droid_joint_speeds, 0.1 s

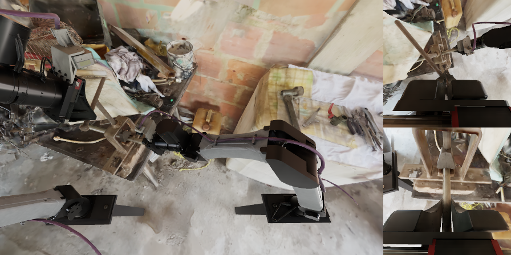R joints 68 129 88 17 -4 -3, 225 174 26, 28 87 -41, 95 -30 1, 20. L joints -36 73 101 -82 0 -3, 200 257 269, 48 -34 -81, -55 -84 2, 0. Camera -24 -1 567, 52 -1 -85, -1 -100 0

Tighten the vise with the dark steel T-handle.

[-0.01, -0.01, -0.03, 0.05, -0.03, 0.00, 0.44, -0.15, 0.09, 0.08, 0.02, -0.06, -0.17, 1.00]
